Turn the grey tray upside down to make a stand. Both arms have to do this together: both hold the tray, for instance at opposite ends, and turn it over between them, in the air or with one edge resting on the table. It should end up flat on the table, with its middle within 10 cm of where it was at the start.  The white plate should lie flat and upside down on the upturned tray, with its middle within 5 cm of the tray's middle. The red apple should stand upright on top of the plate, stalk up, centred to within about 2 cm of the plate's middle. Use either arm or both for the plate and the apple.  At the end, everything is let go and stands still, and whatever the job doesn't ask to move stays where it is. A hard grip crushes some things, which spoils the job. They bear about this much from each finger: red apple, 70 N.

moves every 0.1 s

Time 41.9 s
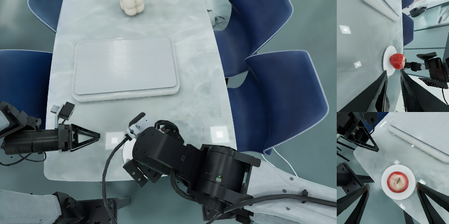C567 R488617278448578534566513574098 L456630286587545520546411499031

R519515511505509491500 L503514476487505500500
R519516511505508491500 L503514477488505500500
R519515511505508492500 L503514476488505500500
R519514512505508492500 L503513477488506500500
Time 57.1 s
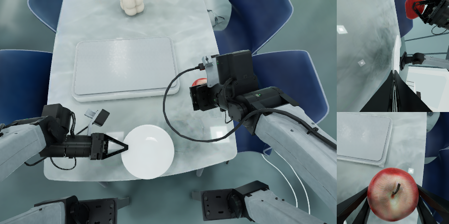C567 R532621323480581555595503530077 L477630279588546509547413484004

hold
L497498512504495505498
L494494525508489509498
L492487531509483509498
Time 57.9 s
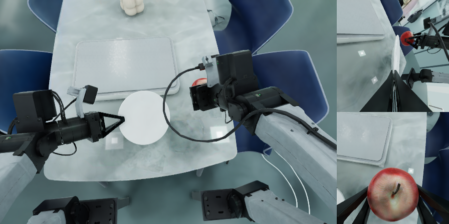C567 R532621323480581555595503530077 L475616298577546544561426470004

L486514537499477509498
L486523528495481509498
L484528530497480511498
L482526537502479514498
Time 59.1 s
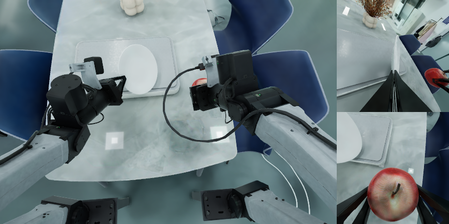C567 R532621323480581555595503530077 L473615331539533586583447483004

L472499526511467501498
L470498521511467498498
L470496517511467496498
L471502510510477519498
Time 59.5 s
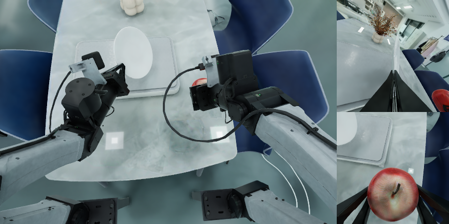C567 R532621323480581555595503530077 L471611338521518596584446491004

L472507505508486542498
L475508502509493560498
L479506501510497570498
L482506500510499575498
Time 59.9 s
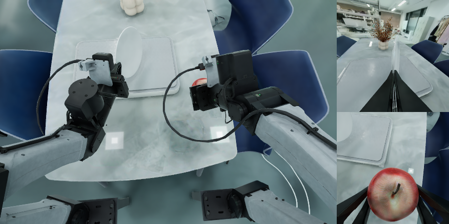C567 R532621323480581555595503530077 L469611339514515598599494487004

L483507500509500577498
L484507500509501578498
L484506500509502579498
L484506500509502579498
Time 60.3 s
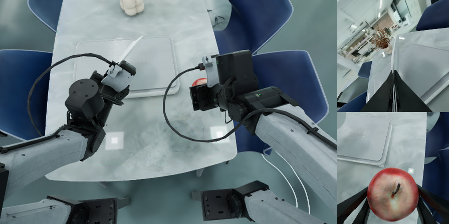C567 R532621323480581555595503530077 L468611339514513598576562481004

L484506500509502579498
L485517504509500565498
L485528507508498551498
L485541509504496540498
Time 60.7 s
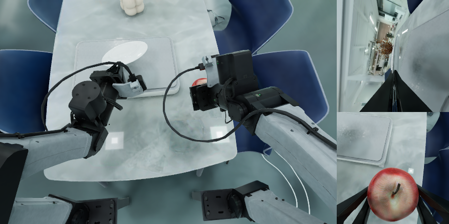C567 R532621323480581555595503530077 L468614341516508598527596488004

L484548508501494535498
L484542507502494525498
L484536507501493516498
L484529503500492509498
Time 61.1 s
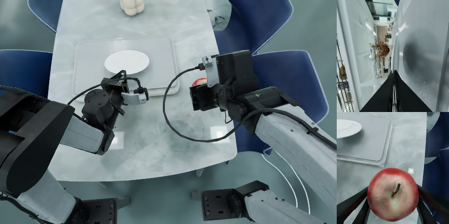C567 R532621323480581555595503530077 L468627343517510598505599489004

L483520500500491505498
L483512499499491504514
L483511498497492503505
L483513498492492504500
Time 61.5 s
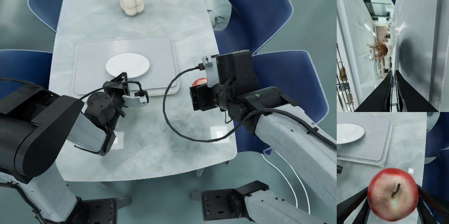C567 R532621323480581555595503530077 L468631343517513598502599487008

L483515497487492504500
L483507498488491503509
L483503500489491503508
L484504502489491502509
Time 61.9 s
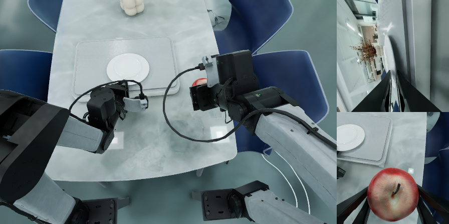C567 R532621323480581555595503530077 L468639340515534593497594466015

L485497506492491502505
L485494508493492501508
L485497507492492502505
L485498503491492502507
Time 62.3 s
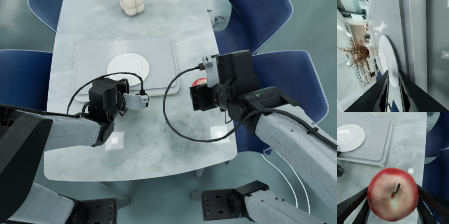C567 R532621323480581555595503530077 L468639341514546588496589454024

L484497499491492502505
L484497494491493502500
L484498493493493502500
L484498496496493502500
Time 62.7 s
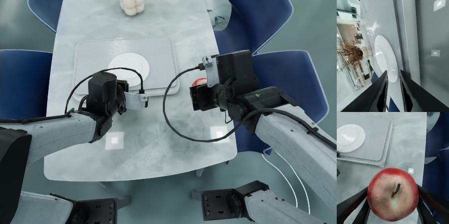C567 R532621323480581555595503530077 L467639338513556582495583444028

L485496498499493502500
L485495497501493502500
L484494496501493502500
L484497493501493502500
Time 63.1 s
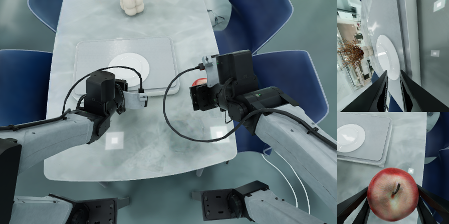C567 R532621323480581555595503530077 L467636337513555582496583445028

L484502492500493503500
L484506492499493503500
L484508494498493503500
L485508495498493504500
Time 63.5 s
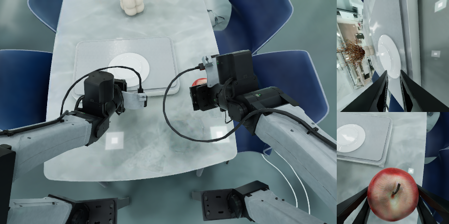C567 R532621323480581555595503530077 L467635336514555583497584445028

L485508495498493504500
L485507495499493504500
L486506496499494503500
L488504498500495503500
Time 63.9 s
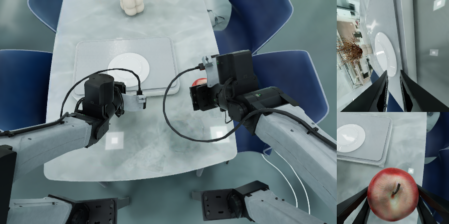C567 R532621323480581555595503530077 L465637335511556582497583444028

L492500500500496502500
L494500501
L496499501
L498500501
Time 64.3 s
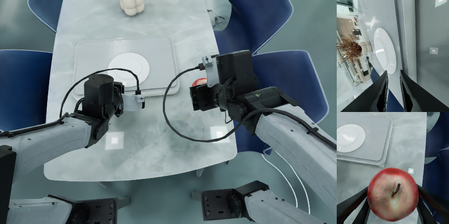C567 R532621323480581555595503530077 L463637335507556582497583444028

hold
hold
hold
R488496508500497500500 L499486495
R477491517500495500500 L497472489500499499500
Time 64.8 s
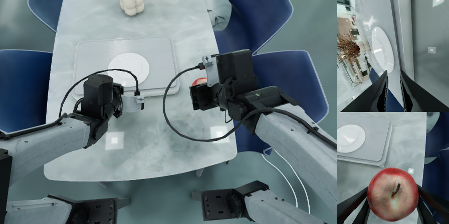C567 R531620325480581555595503531077 L462636333506559581497581441028

R469488523500493500500 L497459490503499497500
R463491523499492499500 L489460493503495494500
R461494521499491499500 L481468494501492492500
R462496520499492499500 L479471496501490490500
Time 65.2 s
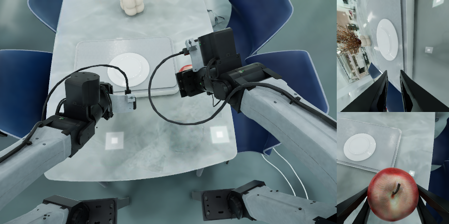C567 R520616333475580554592503538077 L456627327502560580504580440028

R461497519499492499500 L481471496502490488500
R459498518499492499500 L482473495502490487500
R459500517499492499500 L484475495502490487500
R458502515499492499500 L485476493502490487500
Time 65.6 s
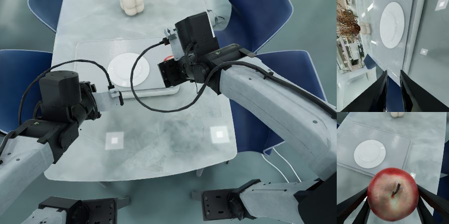C567 R507614339470580552589503546077 L447622322496561579521578441028

R457504514499492499500 L485476491502490487500
R458505512499492499500 L486477491503491487500
R457506510499492499500 L487476491503491487500
R456508509499493499500 L489478489503491487500
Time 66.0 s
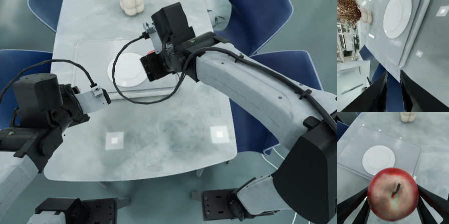C567 R494614344466580550585503553077 L440618316491563577537574444028

R457508508499493499500 L490479490503492488500
R469509504498495498500 L495482496503495490500
R475509502498496498500 L498484497503496491500
R477508502499496499500 L500486496503497492500
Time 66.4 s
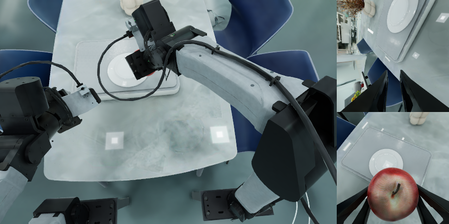C567 R485615345464580547582503558077 L436615312489564576548571448028

R476509502499496499500 L499486496503497493500
R478510500499496499500 L500487498503498494500
R481509500499497499500 L501489499502498495500
R483509500499497499500 L501489500502499495500
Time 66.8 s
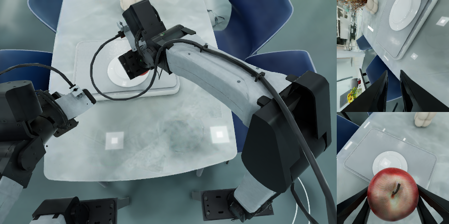C567 R480615346462580546580503560077 L434614309487564576554569451028

R484508500499497499500 L501488500502499495500
R485509500499497499500 L501488501502500496500
R485509499499497499500 L502487502503500496500
R485509499499497499500 L502488502503500496500
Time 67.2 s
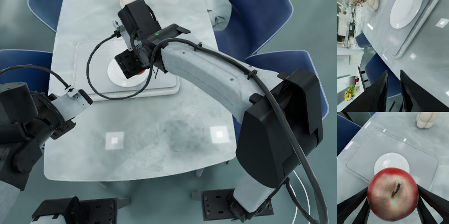C567 R477616347462580546579503561077 L433614307486564575557567453028

R488508499 L503489503503501497500
R490507498 L504490504503502498500
R492507498 L504490505502503498500
R492507498 L504491505502503498500
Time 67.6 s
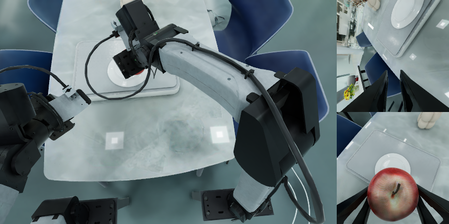C567 R476616347461580546579503561077 L433613307486564576558567454028

R492507498 L505491505502503498500
R492507498 L505491506502503498500
R494507498 L504493505
R497505499 L503497503
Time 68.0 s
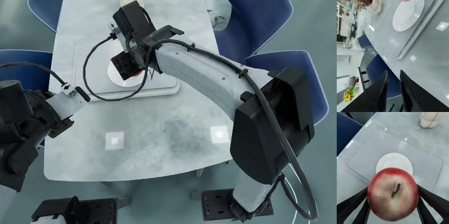C567 R474618346461581544578503562077 L433611308489563577558567454028

L502500501
hold
hold
hold
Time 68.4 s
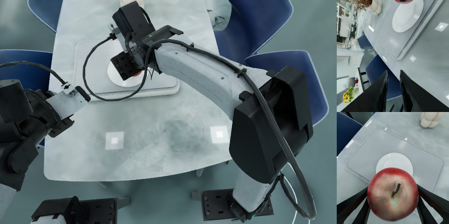C567 R474618346461581544578503563077 L434611308489563577559567454028

hold
R492506511
R485511522
R482515526500501499500
R487519522
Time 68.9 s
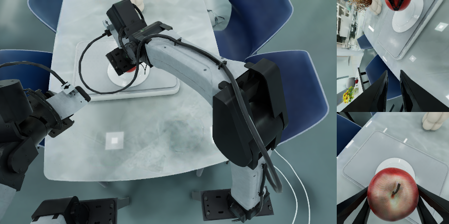C567 R469621353461581544578503563077 L434611308489563577559566454028

R491516517
R494511514
R496506511
R499506508
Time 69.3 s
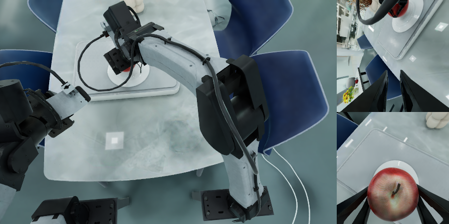C567 R466626356462582543578503563077 L434611308490563577559566454028

R501507506
R501508505
R503510504
R504512502
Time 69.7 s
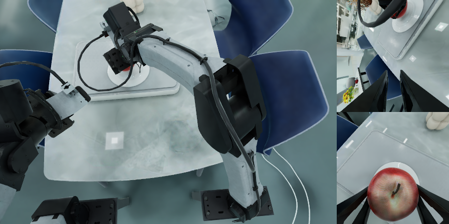C567 R465626357461580545578503563077 L434611308490563577559566454028

R505515501
R506518500
R507520498497502498500
R508519497497502498500
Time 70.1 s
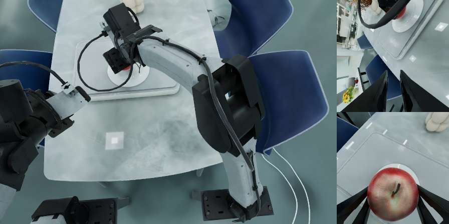C567 R465627358460580546578503563077 L434611308490563577559566454028

R508516497498502498500
R508514498498502498500
R508513498498502498500
R507512498
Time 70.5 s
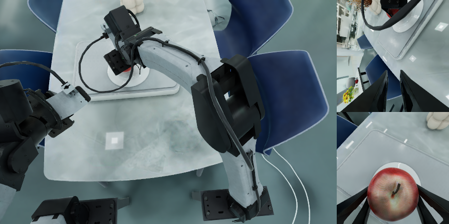C567 R465629358461580545578503563077 L434611308490563577559566454028

R506510498
R504505499
R502502501
hold
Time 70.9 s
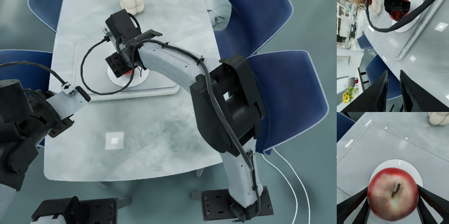C567 R466631357462581544578503563077 L434611308490563577559566454028

hold
R501500501500500500521
R501500501500500500521
R501501500500500500512
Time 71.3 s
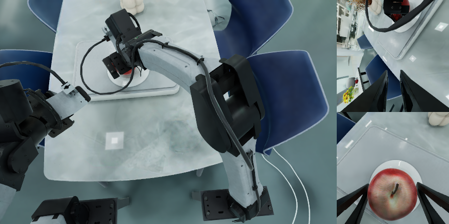C567 R465631357461581544578503563097 L434611308489563577559566454028

hold
hold
R501502498
R505491493
R509480488
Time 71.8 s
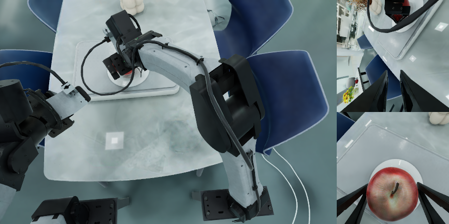C567 R466632356462582543578503562097 L434611308489563577559566454028

R511467485
R512452485502500502500
R513438484504500503500
R514434482504500503500
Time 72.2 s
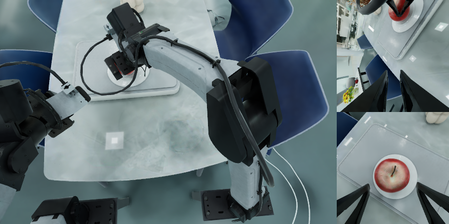C567 R471622351463583542578503562097 L434611308489563577559566454028

R516434479503500503500
R517434479503500502500
R517433479504500503500
R516429480505500504500
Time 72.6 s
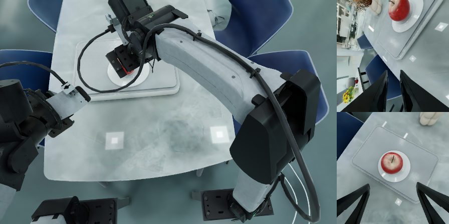C567 R477609342465585539578503562097 L434611308489563577559566454028

R510441488506500505500
R503456496507500505500
R500473499505500504500
R500482500503500502500
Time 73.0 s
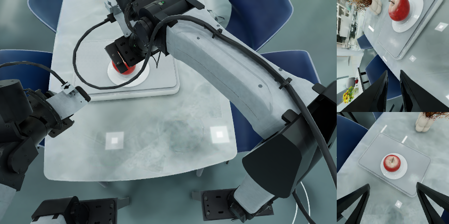C567 R479600340463583542578503562097 L434611308489563577559566454028

R500483500503500502500
R500482500503500502500
R500484500503500502500
R501486500503500502500
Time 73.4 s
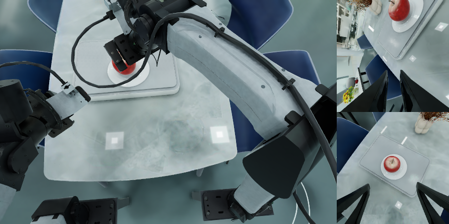C567 R479598341462582543578503562097 L434611308489563577559566454028

R501490500
R500494500
R500498500
hold
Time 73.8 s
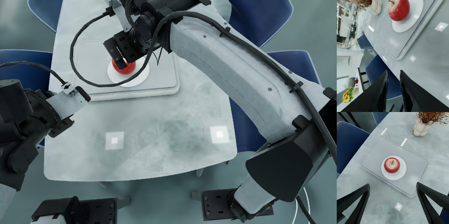C567 R479595340461581544578503562097 L434611308489563577559566454028

hold
hold
hold
hold
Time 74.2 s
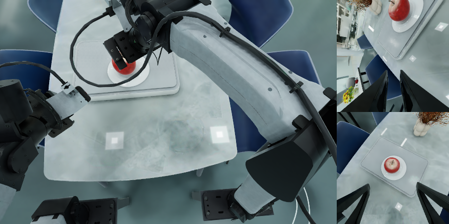C567 R479595340461581544578503562097 L434611308489563577559566454028

hold
hold
hold
hold
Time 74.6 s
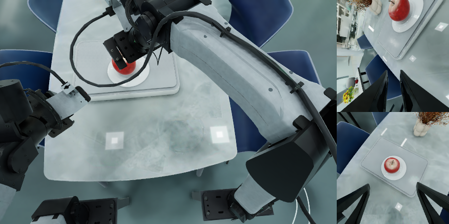C567 R479595340461581544578503562097 L434611308489563577559566454028

hold
hold
hold
hold
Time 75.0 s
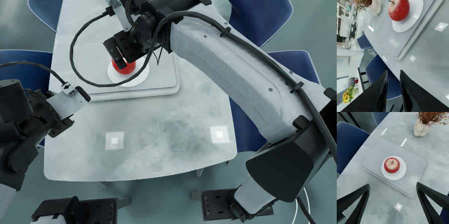C567 R479595340461581544578503562097 L434611308489563577559566454028

done
